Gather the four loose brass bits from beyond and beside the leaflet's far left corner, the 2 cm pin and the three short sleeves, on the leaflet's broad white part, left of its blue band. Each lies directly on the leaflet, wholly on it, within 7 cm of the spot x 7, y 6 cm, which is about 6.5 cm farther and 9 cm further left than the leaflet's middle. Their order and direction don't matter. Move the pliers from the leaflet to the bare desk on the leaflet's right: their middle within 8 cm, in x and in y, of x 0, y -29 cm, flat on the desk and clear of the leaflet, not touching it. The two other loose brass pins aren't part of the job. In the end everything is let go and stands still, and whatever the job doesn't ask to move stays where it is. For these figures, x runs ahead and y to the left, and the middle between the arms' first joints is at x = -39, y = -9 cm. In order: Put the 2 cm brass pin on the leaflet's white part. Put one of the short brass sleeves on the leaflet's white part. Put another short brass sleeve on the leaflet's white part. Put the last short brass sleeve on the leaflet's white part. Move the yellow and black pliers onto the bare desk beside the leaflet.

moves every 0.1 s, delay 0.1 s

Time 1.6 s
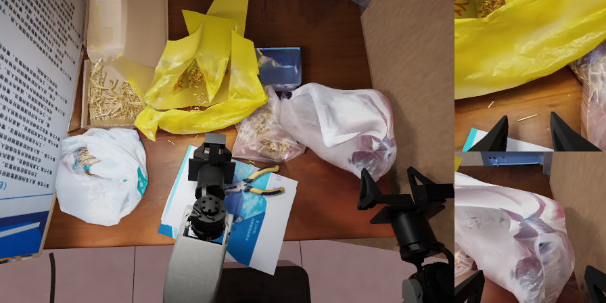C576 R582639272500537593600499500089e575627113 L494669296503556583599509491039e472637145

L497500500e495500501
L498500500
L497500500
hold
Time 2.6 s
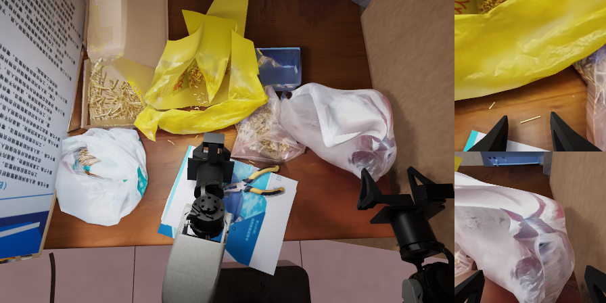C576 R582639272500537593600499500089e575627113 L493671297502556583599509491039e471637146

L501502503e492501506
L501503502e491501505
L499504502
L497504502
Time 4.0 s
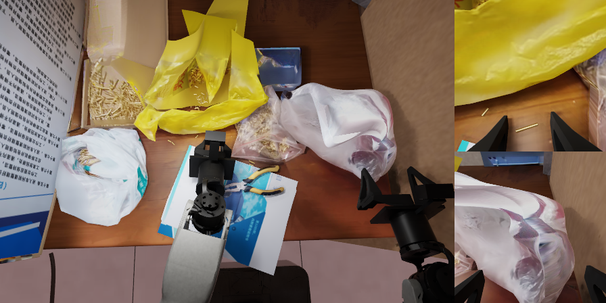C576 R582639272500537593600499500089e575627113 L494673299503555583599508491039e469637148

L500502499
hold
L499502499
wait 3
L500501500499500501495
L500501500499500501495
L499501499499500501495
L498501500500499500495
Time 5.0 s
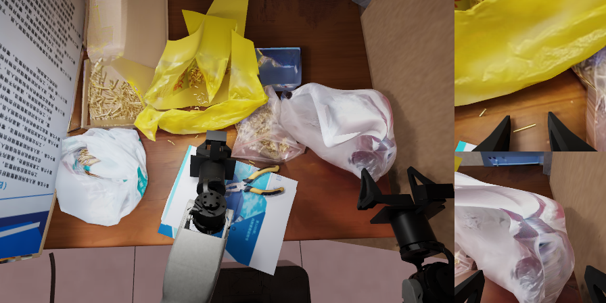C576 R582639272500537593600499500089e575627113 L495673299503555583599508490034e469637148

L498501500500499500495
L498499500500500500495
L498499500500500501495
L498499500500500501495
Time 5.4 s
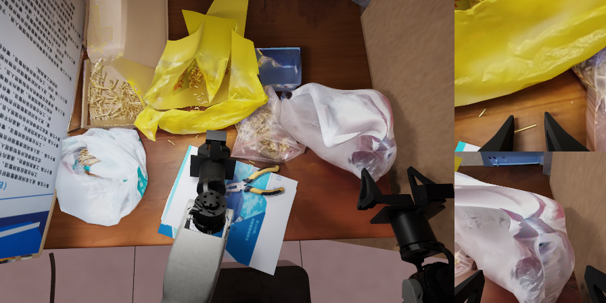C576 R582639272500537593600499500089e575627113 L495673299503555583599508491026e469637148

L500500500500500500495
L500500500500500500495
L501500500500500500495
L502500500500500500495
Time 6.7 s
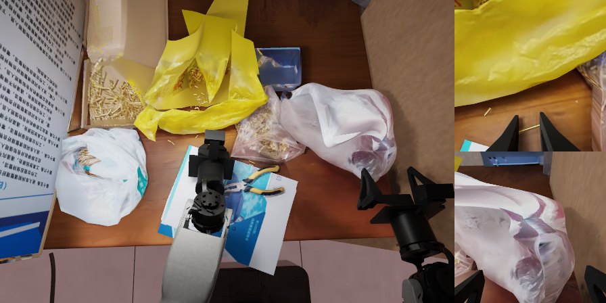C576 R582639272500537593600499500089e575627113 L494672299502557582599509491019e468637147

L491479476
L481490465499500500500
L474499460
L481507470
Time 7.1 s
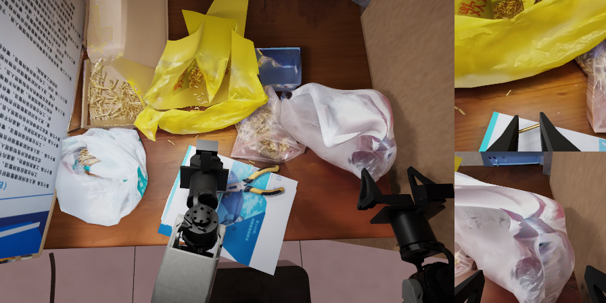C576 R582639272500537593600499500089e575627113 L488666290502556583599509492019e466636140

L490512482
L499511493
L503504501
L502500502501500499514
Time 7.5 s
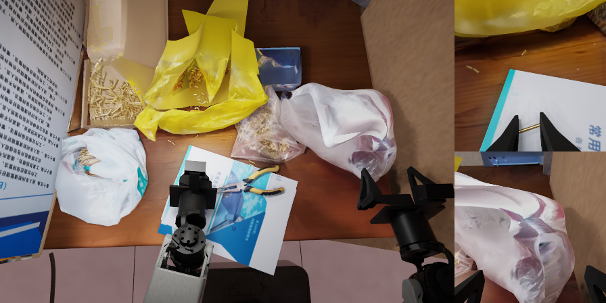C576 R582639272500537593600499500089e575627113 L483672282501558581599510492019e462634132

L502497502501501499512
L502496502501501499507
L503496501
L503496501
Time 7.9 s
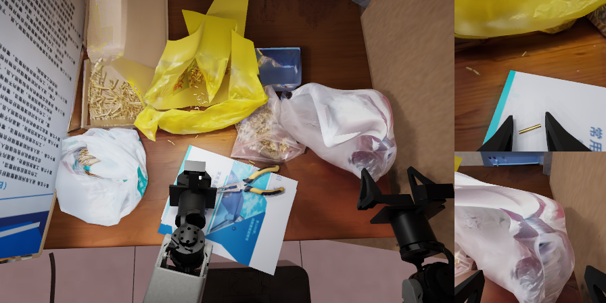C576 R582639272500537593600499500089e575627113 L483672283501558582599510492029e462634132

L503496501
L502497501
L502498501
L501498501
hold
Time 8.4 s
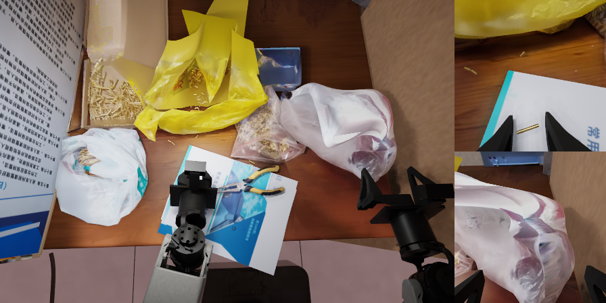C576 R582639272500537593600499500089e575627113 L484672282502558582599509491029e461634132

hold
hold
L498494501
L497488502500501501500
L492489506501506501495
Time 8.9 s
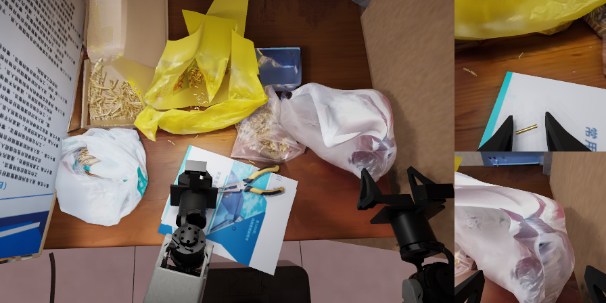C576 R582639272500537593600499500089e575627113 L484671283502558581599509491029e460634132

L487494510503510502495
L475498515504514504495
L469500518504517505495
L469499520504518505495
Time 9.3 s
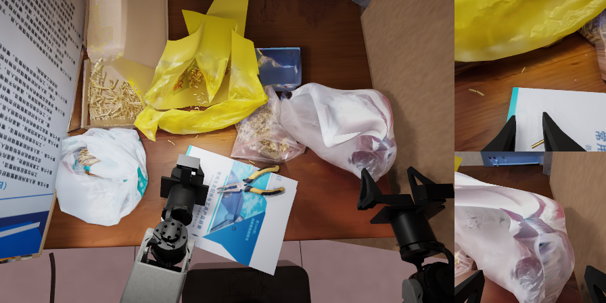C576 R582639272500537593600499500089e575627113 L481668286515555582596510475023e448634136

L476497515503512504495
L475498516503513504495
L481501515503514503495
L479504515503513504495
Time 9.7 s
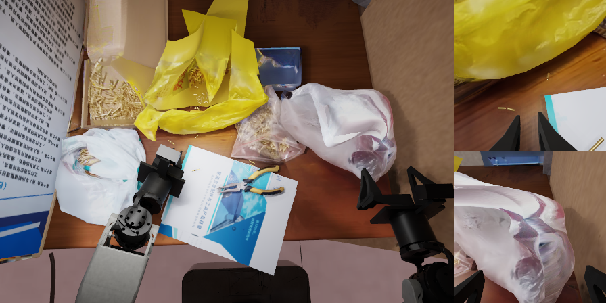C576 R582639272500537593600499500089e575627113 L472668292530553579588515456015e431631143

L482507513502507503495
L492511508501504502495
L500508503500501500495
L503504499500501500495
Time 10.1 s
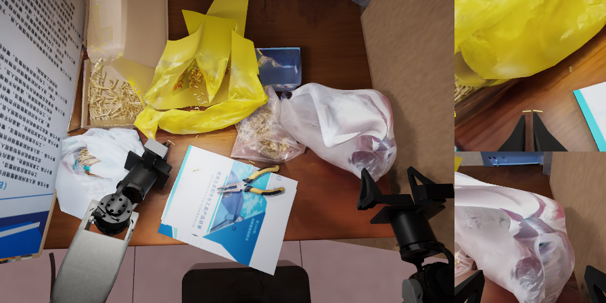C576 R582639272500537593600499500089e575627113 L466671297536552578583520448005e422628149

L501501500
hold
hold
L505500504
L510499509
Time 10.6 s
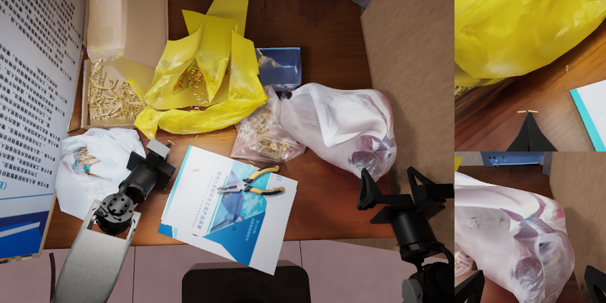C576 R582639272500537593600499500089e575627113 L467671297536552577583520448000e423628150

L511499510
L507499509
L502502505
L499505502
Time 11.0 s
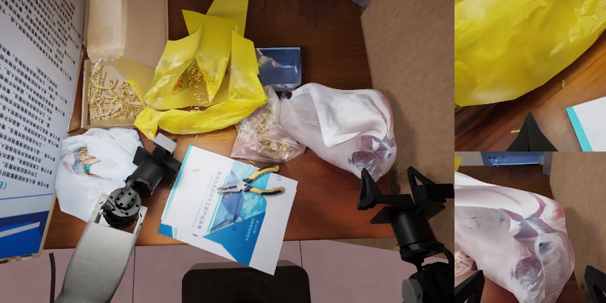C576 R582639272500537593600499500089e575627113 L470671300537551578583519448000e425629152

L500504501
L501504500
L503504498
L505503495
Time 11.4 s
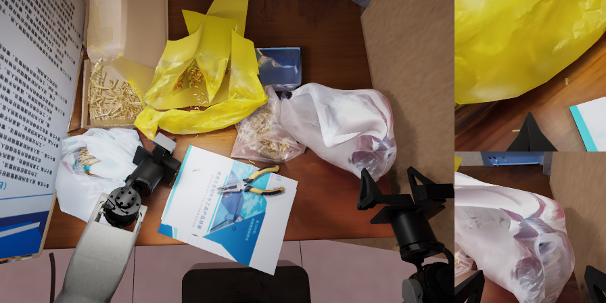C576 R582639272500537593600499500089e575627113 L470672300537551578583520448000e425629153

L508503493
L509502492
L509503490
L509503490
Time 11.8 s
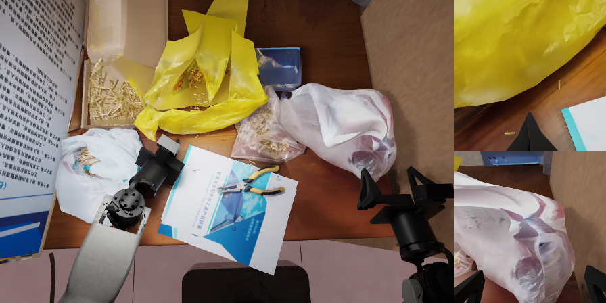C576 R582639272500537593600499500089e575627113 L472672299537551578583520448000e425630152

L505502493
L503500496
L500498498
L500496499
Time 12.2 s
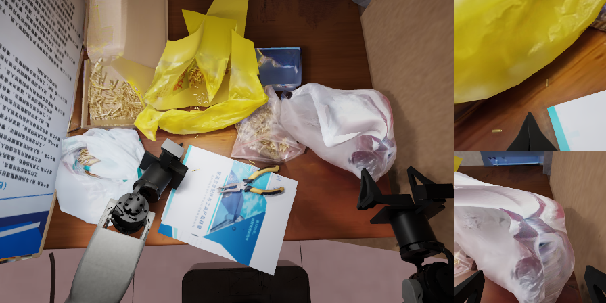C576 R582639272500537593600499500089e575627113 L474671297537551578583520447000e426630150

L498494498499500500510
L496493498499500500510
L493498498500499500523
L492504498500499500516
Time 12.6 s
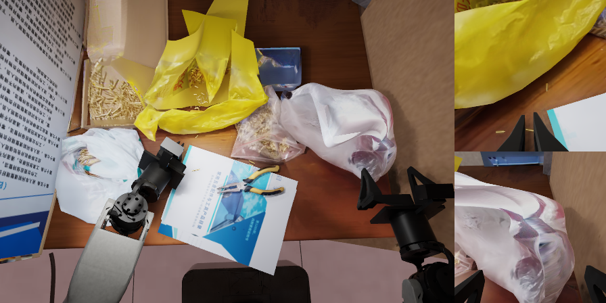C576 R582639272500537593600499500089e575627113 L474669297537551578583520448011e426629150

L496508497499500500510
L498508499
L499506499
L501503499
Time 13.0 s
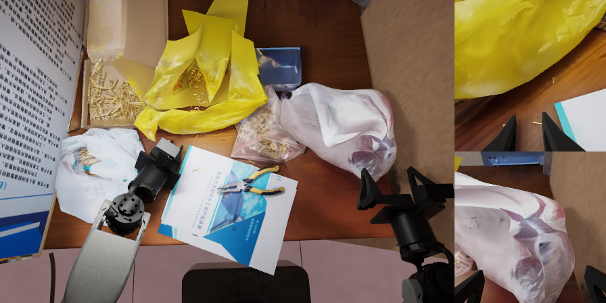C576 R582639272500537593600499500089e575627113 L472670297536552578583520448024e425629150

hold
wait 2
L503501499
L506502499
L507503498
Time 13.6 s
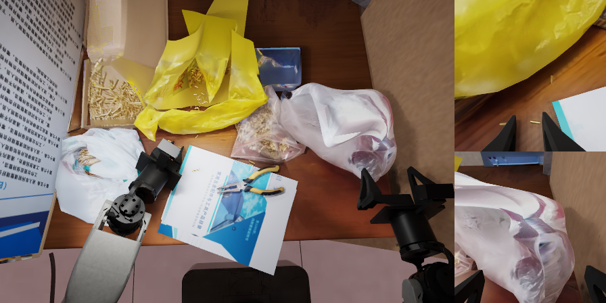C576 R582639272500537593600499500089e575627113 L472671296537552577583520448024e425629150

L505503499
L502504501
L499504502
L499504501
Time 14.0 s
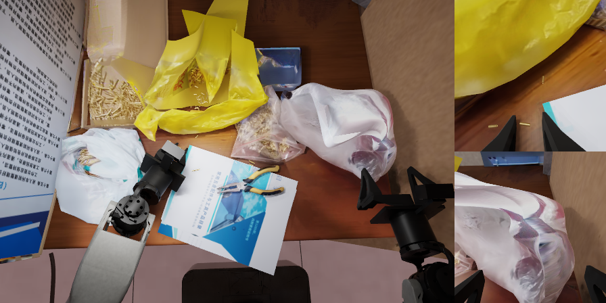C576 R582639272500537593600499500089e575627113 L474672296537552577583519447024e426630149

L500504500
L500504499
L500503499
L499503499
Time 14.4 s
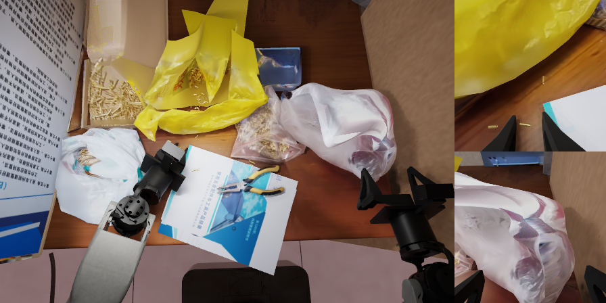C576 R582639272500537593600499500089e575627113 L474672296537551578583519447024e426630149

L500503499
L500503499
L500502500
L500503500
L500503500
L501503500
L501503500
L500503500
L500503499
L500503499
L500503499
L500502500
L500502500
L500502499
L500503499499500500495
L500503499500500500495
L499502500500500500495
L498502500500499500495
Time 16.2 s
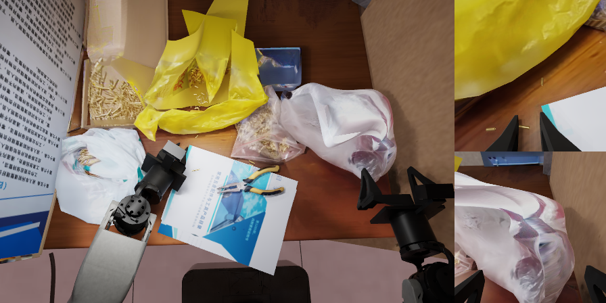C576 R582639272500537593600499500089e575627113 L475672296538551578583519447019e427630150

L498501500499499500495
L498501500499499500495
L497500501500500501495
L497501501500500501495
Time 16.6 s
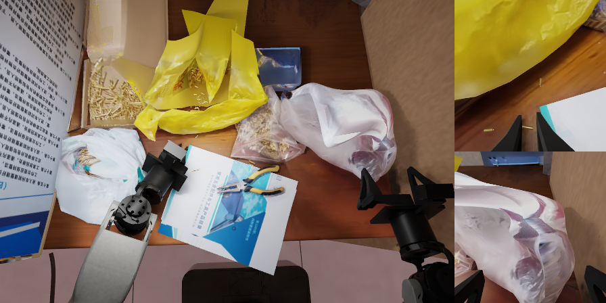C576 R582639272500537593600499500089e575627113 L476673296538551577583519447012e427630150

L498501501500499500495
L498501500500500500495
L498501500500500500495
L498501500500500500495
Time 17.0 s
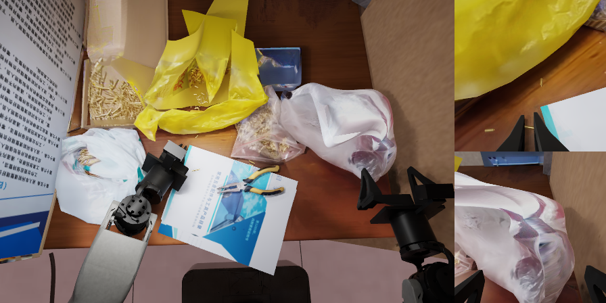C576 R582639272500537593600499500089e575627113 L475673296538551578583519447008e427630150

L498501500500500500509
hold
hold
hold
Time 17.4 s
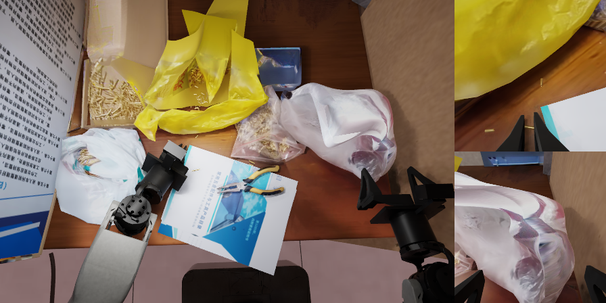C576 R582639272500537593600499500089e575627113 L475673296538550578583519447008e427630150

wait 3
L498494499
L497487498
L497482491
L496479485500500500500
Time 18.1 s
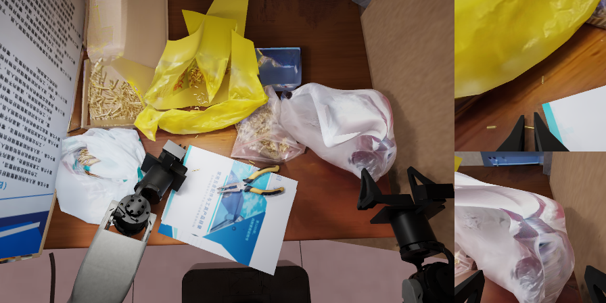C576 R582639272500537593600499500089e575627113 L474672296536552577583519448008e426630149

L510484474498501500500
L522491467497501501500
L528495466497501500500
L528498468498501500500
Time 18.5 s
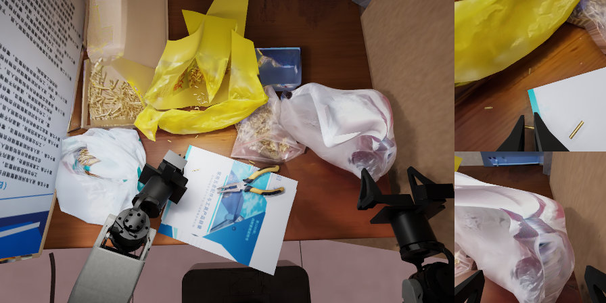C576 R582639272500537593600499500089e575627113 L477667286535556575583519447008e424628142

L518502482
L509506492
L504505499
L500502501
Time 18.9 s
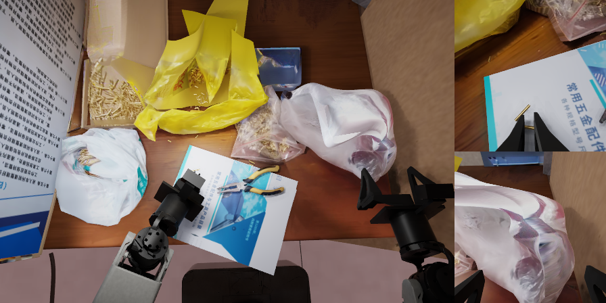C576 R582639272500537593600499500089e575627113 L484671278535559573582518446008e427628137

L502497502501500499514
L502496502501500499511
L502496501501501499506
L502496501
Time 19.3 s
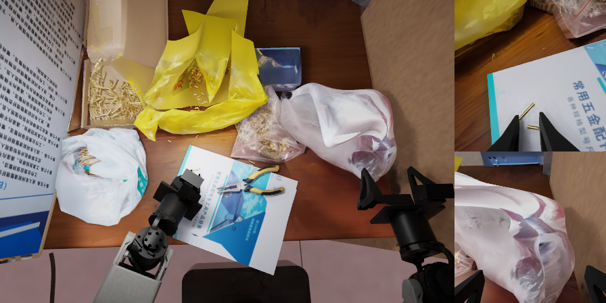C576 R582639272500537593600499500089e575627113 L483672279534558574583519447018e427628137

L502496501
L503496501
L502496501
L501497501
L501497501
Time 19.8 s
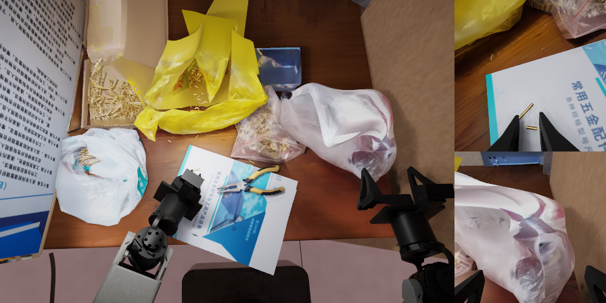C576 R582639272500537593600499500089e575627113 L483672278535558574583518447018e427628137

L500498501
hold
L498493502500499500500
L497487503
L490490508501494500500
L482494515502490499500
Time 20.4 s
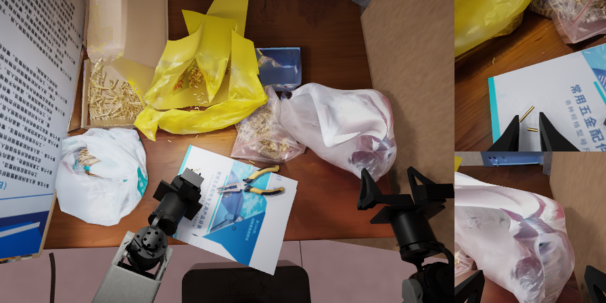C576 R582639272500537593600499500089e575627113 L483669279534557575583519448018e428628137

L474499522502485499500
L470502525502483498500
L473503527503484498505
L476503528503485498505
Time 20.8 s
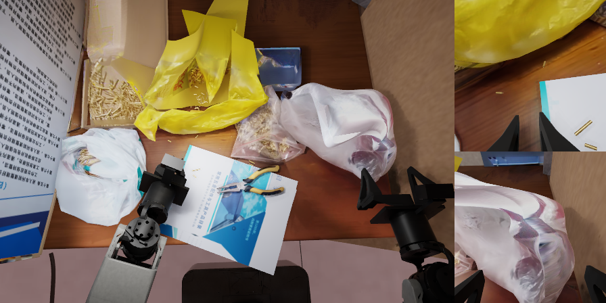C576 R582639272500537593600499500089e575627113 L471668288518554582592520466019e434631138

L487506525502490498500
L497507523501495498500
L501507517
L502505513
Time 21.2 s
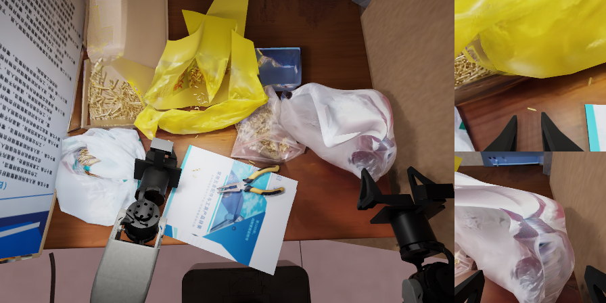C576 R582639272500537593600499500089e575627113 L465670298509552585596519478022e442634144

L502503506
L502502501
hold
hold
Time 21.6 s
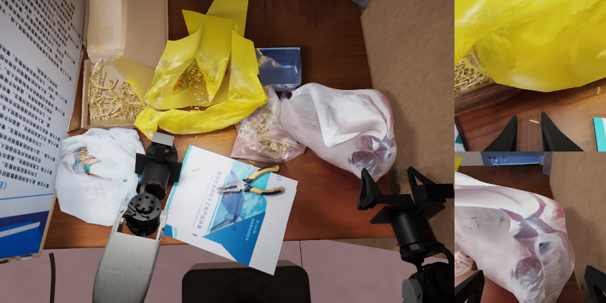C576 R582639272500537593600499500089e575627113 L465671300508552585596519479022e442635147

hold
L502503501
L503504503
L503505503
L502503503
L501504502
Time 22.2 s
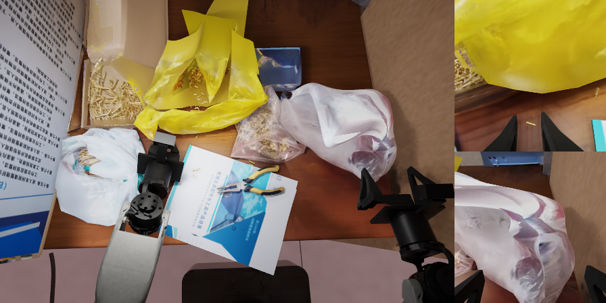C576 R582639272500537593600499500089e575627113 L466672301509552585596519479022e443635148

L500505500
L500504500
L500503499
L500504499
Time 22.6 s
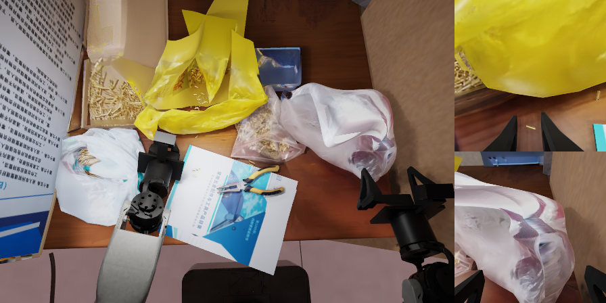C576 R582639272500537593600499500089e575627113 L466672302509551586596519479022e443635148

L500504499
L500503499
L500503499
L500503499
L500503499
L500503499499500501495
L500503499499500501495
L500502499499500500495
L498502499499499500495
L498502499499499500495
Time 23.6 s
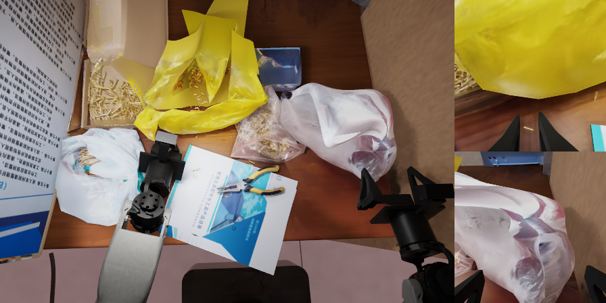C576 R582639272500537593600499500089e575627113 L467672302509551586596519479016e443635148

L498502499499500500495
L497502499500500501495
L498501500500500501495
L498501500500500500495
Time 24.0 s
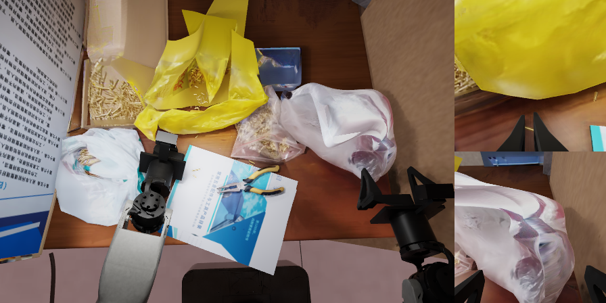C576 R582639272500537593600499500089e575627113 L467672302508551586596519479007e444635148

L498501500500500500495
L499501499500500500495
L499501500500500500509
hold
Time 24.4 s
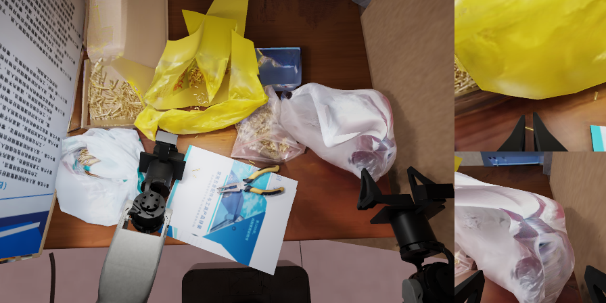C576 R582639272500537593600499500089e575627113 L467672302508551586596519479007e444635148

hold
hold
L499493497
L498485495
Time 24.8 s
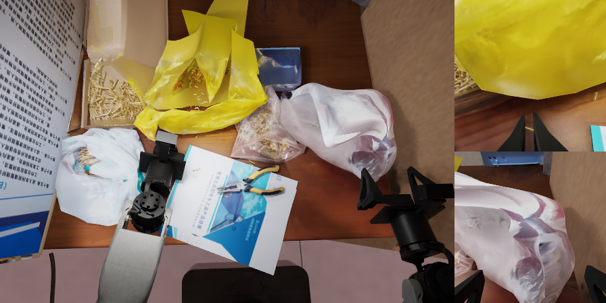C576 R582639272500537593600499500089e575627113 L467672302508551586596519479007e444635148

L501479487
L506478477501500500500
L521487463498501500500
L533494453497501500500
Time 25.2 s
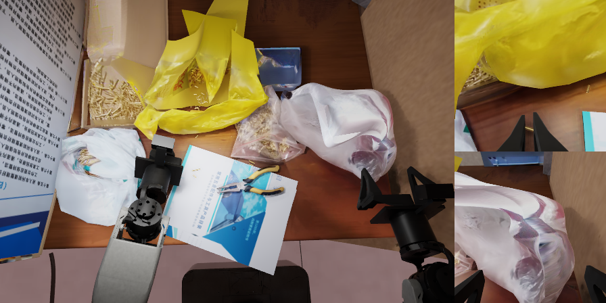C576 R582639272500537593600499500089e575627113 L467667296507553584596520480007e443634143

L537497452497501499500
L535498455498501499500
L521502472499500499500
L511505486
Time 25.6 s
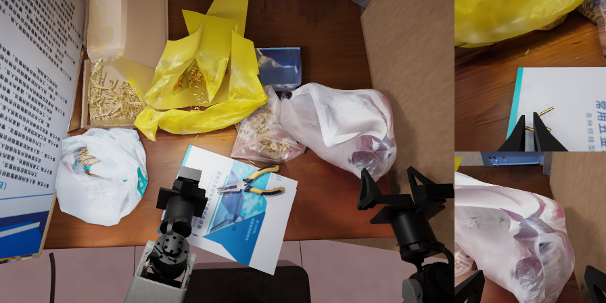C576 R582639272500537593600499500089e575627113 L481669277508558581596518477007e447632130

L502506496
L502502502
L501498503502500500514
L501496502502500500511
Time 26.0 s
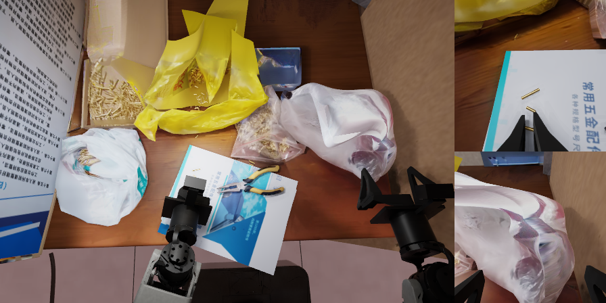C576 R582639272500537593600499500089e575627113 L482672275508559581596518478009e448631126

L501495502502500500506
L502495502
L501495502
L501496501
L501497501
L501496501
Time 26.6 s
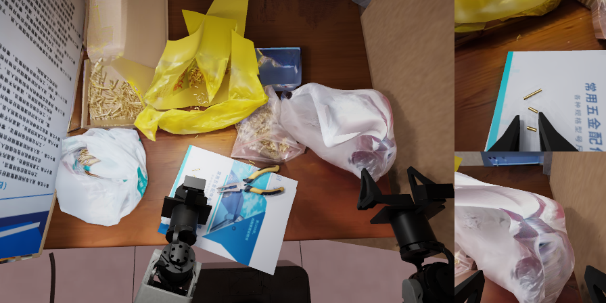C576 R582639272500537593600499500089e575627113 L481672275507558581596519479017e449631126

L501497501
hold
L501493502
L501488503
L502490513501495500500
L502493523502492500500
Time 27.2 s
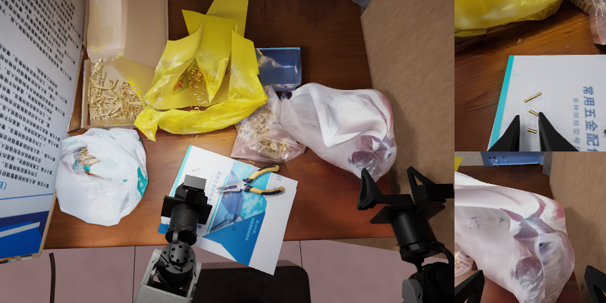C576 R582639272500537593600499500089e575627113 L481670276506558582596519479017e450632127

L506495538504487499500
L506496546504484499500
L508500546504486499500
L509500544504490499500
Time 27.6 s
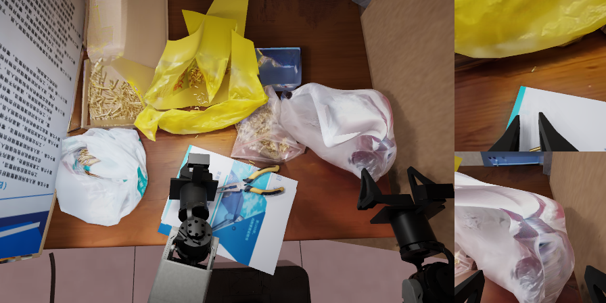C576 R582639272500537593600499500089e575627113 L483669289491554583598520497017e463635137

L503503533502494499500
L498506524501496500500
L497505516
L499504511e491501513
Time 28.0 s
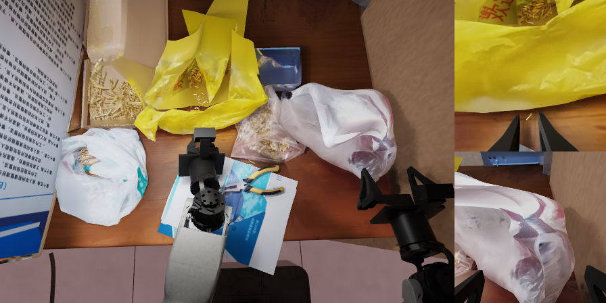C576 R582639272500537593600499500089e575627113 L484670302485551585598519506017e472637149

L500503505e490501507
L498501502
L495499502
L498499501
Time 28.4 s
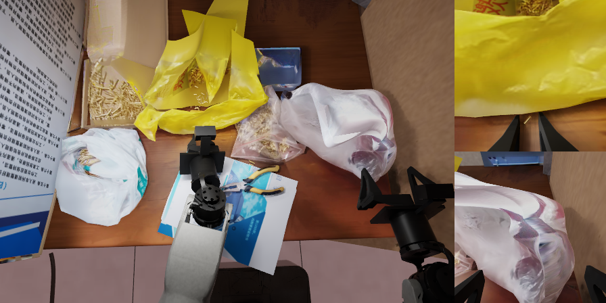C576 R582639272500537593600499500089e575627113 L484672303484552584598519506017e470637151

L499498501
L499498501
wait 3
L499502503
L499504505
L499503505
L499503503
L499504501e493500503
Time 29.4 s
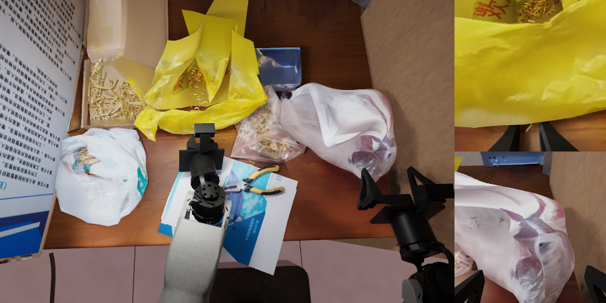C576 R582639272500537593600499500089e575627113 L484672304484551584598520506017e470637152

L500504500e492500502
L499504500
L499504499
L500503498
